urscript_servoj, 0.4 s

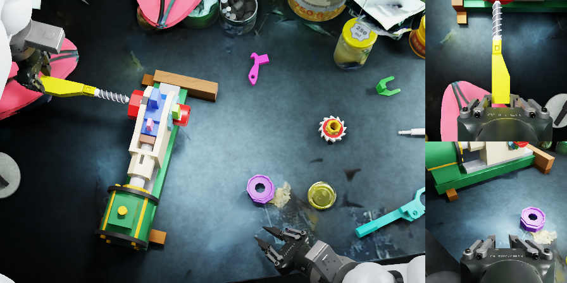R joints -46 21 -63 129 51 -6 38, 263 -110 46, 58 41 -70, 57 -82 -1, 25. L joints -23 -67 94 -41 -23 -10 70, 651 249 130, -1 0 -100, -89 45 1, 33. Camera 91 33 1278, 30 -7 -95, -23 -97 0
servoj([-0.7958, 0.3720, -1.0970, 2.2439, 0.8850, -0.1079, 0.6636]) # right
rq_move(193) # right
servoj([-0.4021, -1.1772, 1.6436, -0.7081, -0.3964, -0.1782, 1.2291]) # left
rq_move(174) # left

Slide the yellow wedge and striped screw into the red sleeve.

rq_move(194) # right
servoj([-0.4116, -1.1748, 1.6421, -0.7561, -0.3989, -0.1388, 1.2257]) # left
rq_move(255) # left
